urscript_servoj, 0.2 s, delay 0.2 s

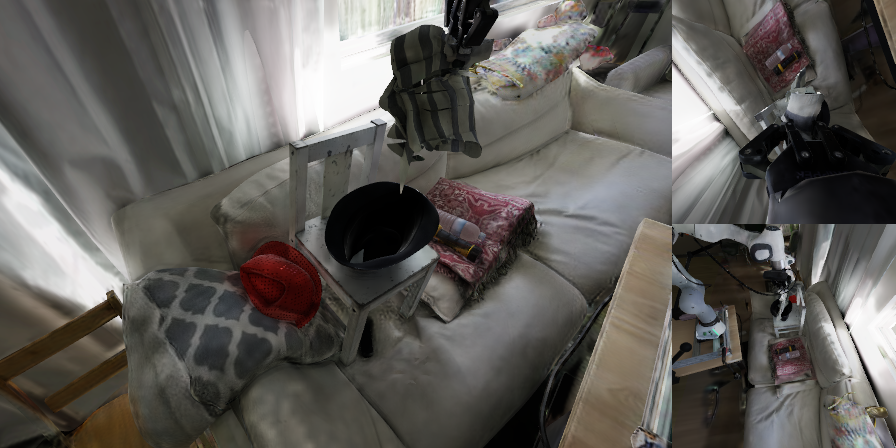R joints -5 -6 0 -124 -2 126 -56, 546 -54 647, 13 -4 -99, -78 62 -12, 26. Camera 273 534 843, 53 -50 -69, -73 -68 -7
servoj([-0.0846, -0.1064, -0.0044, -2.1617, -0.0345, 2.1926, -0.9856])
rq_move(177)

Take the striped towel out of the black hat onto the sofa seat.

servoj([-0.1559, -0.0724, -0.0530, -2.1292, -0.0370, 2.1374, -0.6976])
rq_move(255)
